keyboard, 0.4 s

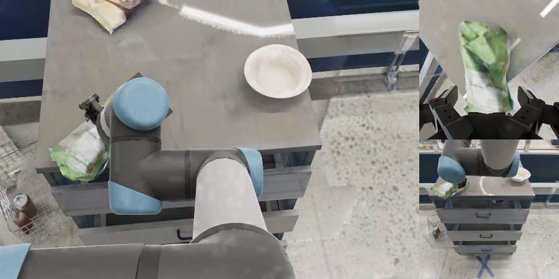R -201 829 497, -37 87 33, 65 50 -58, 85. Camera 929, 0 86 51, 100 0 0

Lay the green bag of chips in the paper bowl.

> a14 f38 w11
